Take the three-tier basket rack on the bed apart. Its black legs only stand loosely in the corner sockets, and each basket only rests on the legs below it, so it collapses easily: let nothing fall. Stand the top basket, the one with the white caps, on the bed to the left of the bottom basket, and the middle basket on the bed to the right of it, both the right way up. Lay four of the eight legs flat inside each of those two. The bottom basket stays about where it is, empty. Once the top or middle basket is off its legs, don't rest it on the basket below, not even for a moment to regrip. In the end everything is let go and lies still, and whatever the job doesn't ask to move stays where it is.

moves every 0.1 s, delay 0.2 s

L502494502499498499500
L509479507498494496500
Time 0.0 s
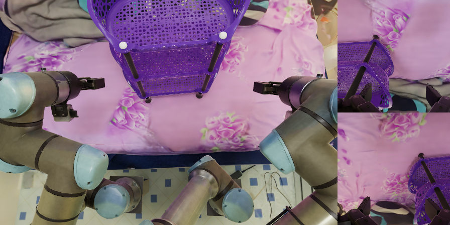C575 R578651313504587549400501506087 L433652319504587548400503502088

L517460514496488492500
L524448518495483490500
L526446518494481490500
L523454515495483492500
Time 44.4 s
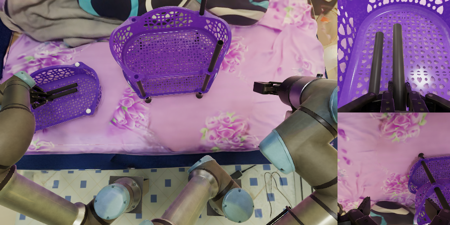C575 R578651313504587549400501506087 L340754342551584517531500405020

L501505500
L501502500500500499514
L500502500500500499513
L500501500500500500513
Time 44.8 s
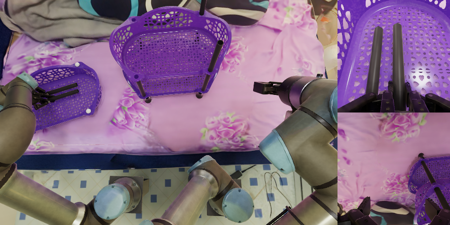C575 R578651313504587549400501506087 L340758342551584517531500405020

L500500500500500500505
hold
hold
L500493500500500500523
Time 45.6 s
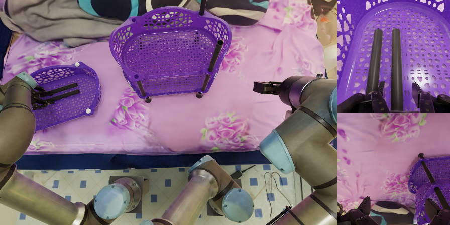C575 R578651313504587549400501506087 L340755342552584517531499405052

L500482500
L500483500
L500484500
L499489501
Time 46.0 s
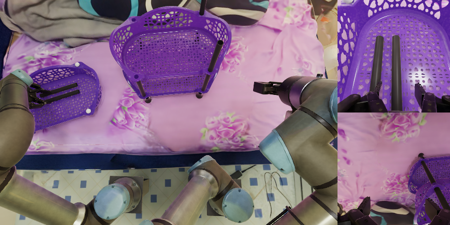C575 R578651313504587549400501506087 L340749342552584517531499405056

L499495501
hold
hold
hold
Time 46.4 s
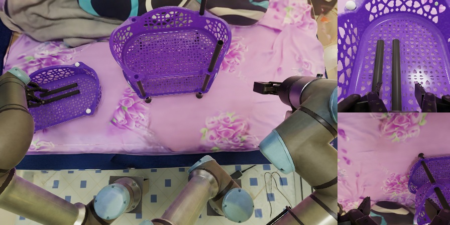C575 R578651313504587549400501506087 L340746342552584517531499405056

L505493507502503501500
L519476526508511504500
L542449552515523508500
L567423574523534511500
L593404583528542513500
L567434553520529509500
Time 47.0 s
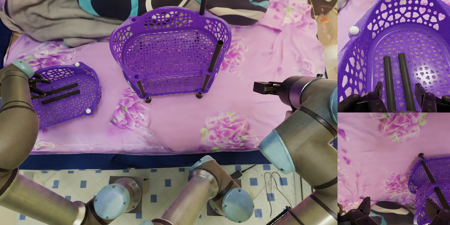C575 R578651313504587549400501506087 L349735354550585518513513402056

L579426549522532509500
L598413546525537510500
L589423540522533508500
L589426526522531507500
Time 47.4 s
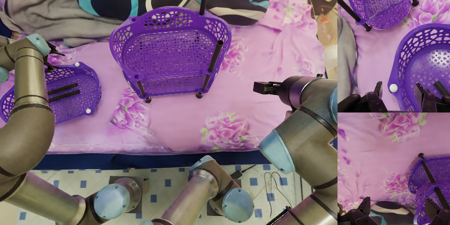C575 R578651313504587549400501506087 L378707376547585521469539414056

L595423518523533507500
L585431515520529506500
L569443505517523505500
L560452499515520504500
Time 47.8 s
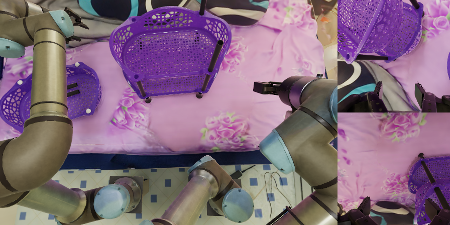C575 R578651313504587549400501506087 L414677387549583526433555451056

L561451498515520504500
L526477498507509501500
L506495499
hold
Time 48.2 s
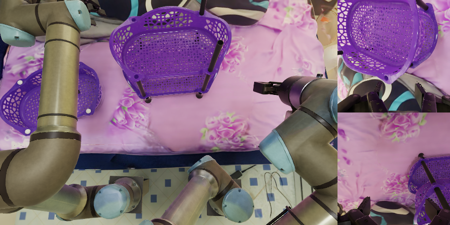C575 R578651313504587549400501506087 L435660387552581528421558479056

hold
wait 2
L507499500502503501500
L528498500507510502500
L558497499514520503500
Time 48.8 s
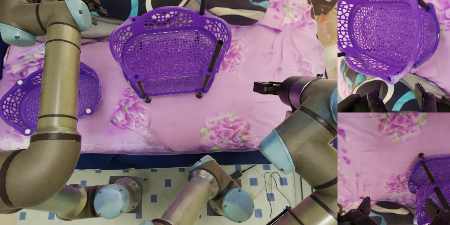C575 R578651313504587549400501506087 L436660387553580529421559480056

L587497494522529504500
L608495484528536505500
L622494471533540505500
L627492458535543503500
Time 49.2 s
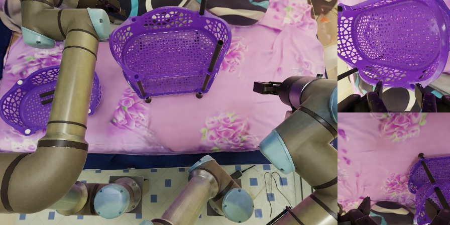C575 R578651313504587549400501506087 L458659386557577530418556513056

L623493445536543502500
L613492435536542500500
L597493431534537499500
L579493435529532498500
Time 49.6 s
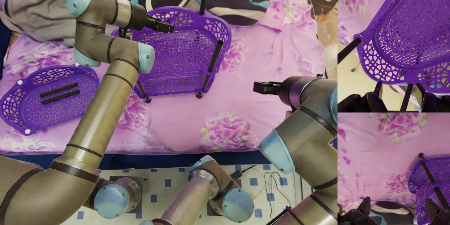C575 R578651313504587549400501506087 L503656370570566528440533573056

L557495446522524498500
L534497464514515498500
L514499483506506499500
L504500496
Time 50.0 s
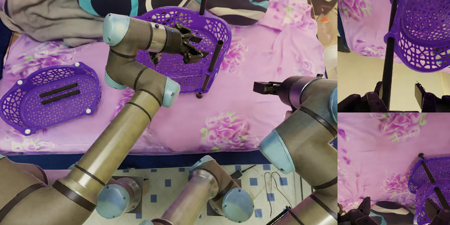C575 R578651313504587549400501506087 L530654348581556520474503596056

hold
hold
hold
hold
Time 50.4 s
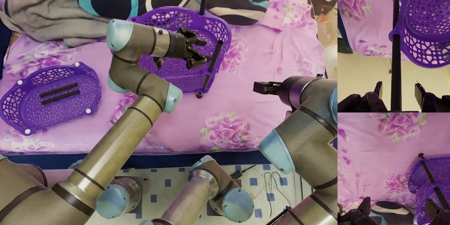C575 R578651313504587549400501506087 L532653345582554519477500597056

L505504501500500500482
L510507502500500500482
L514509502500500500484
L514510502
L514509503
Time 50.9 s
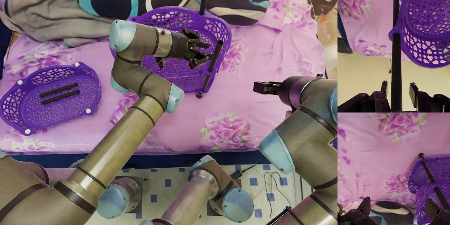C575 R578651313504587549400501506087 L534655346582554519477500597039

L514510503
L514509503
L510506502
L505503501500500500462
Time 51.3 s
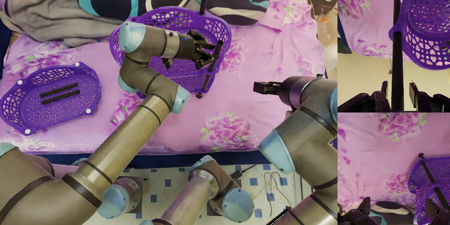C575 R578651313504587549400501506087 L539658347582555519477500597039

L501500500500500500462
L500500500500500500464
L500500500500500500480
L500500500500500500480
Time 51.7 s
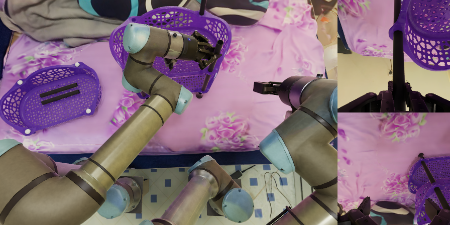C575 R578651313504587549400501506087 L541659347582555519477500597020

L500500500500500500481
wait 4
L500494500
L500488500
L500483500
L500482500
L500482500
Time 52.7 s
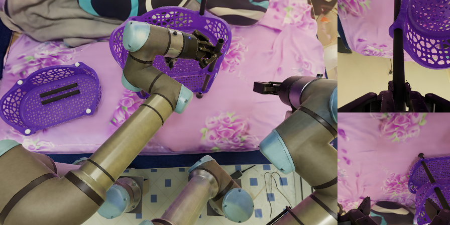C575 R578651313504587549400501506087 L541657347581555519477501597020

L499482500
L499482499
L499482499
L500488500
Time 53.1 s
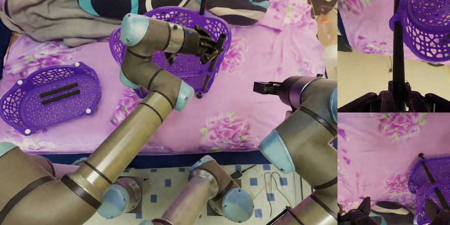C575 R578651313504587549400501506087 L541651347581555519477501597020

L500489500
L500487500
L500483500
L500482500
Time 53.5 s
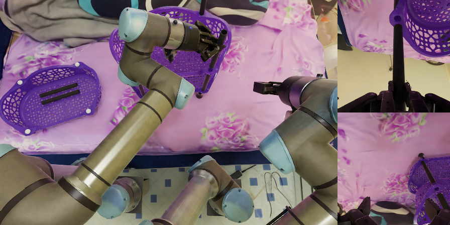C575 R578651313504587549400501506087 L541646347581555519477501597020

L499483499
L499482499
L499482499
L500482500
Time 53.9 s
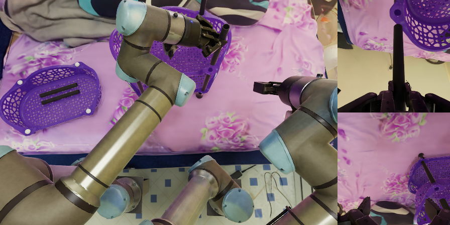C575 R578651313504587549400501506087 L541641347581555519477501597020

L500488500
L500494500
hold
hold
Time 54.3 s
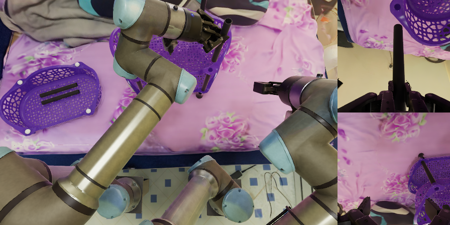C575 R578651313504587549400501506087 L541636347581555519477501597020

hold
L494501505499498500490
L479504520493492501490
L455510540484483503490
L430516558475474503490
L405521567469466503490
L382523569465459501490
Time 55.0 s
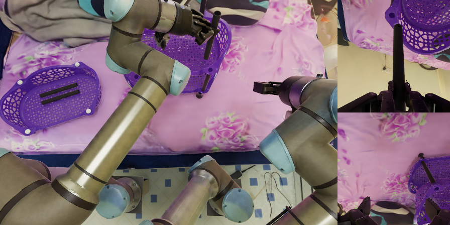C575 R578651313504587549400501506087 L531637356578559523464512593020

L362525562461454500490
L407517537475469499490
L401517527474468498490
L385518519471463496490
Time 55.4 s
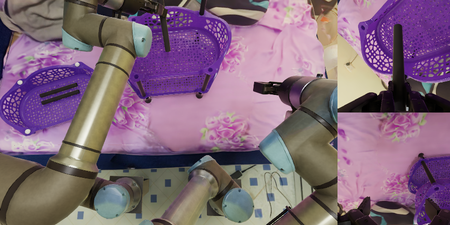C575 R578651313504587549400501506087 L489645379563572530426544551020

L396515517475467497490
L401515505476468496490
L396515495475466495490
L366517487468456492490
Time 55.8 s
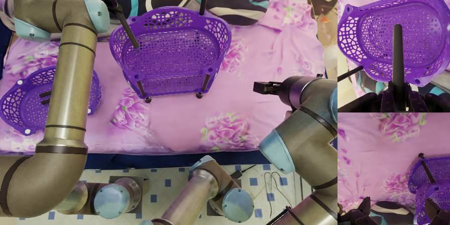C575 R578651313504587549400501506087 L453650386554579530417555503020

L391514480474463492490
L417511480480471494490
L449507486488482496490
L478504493495493498490
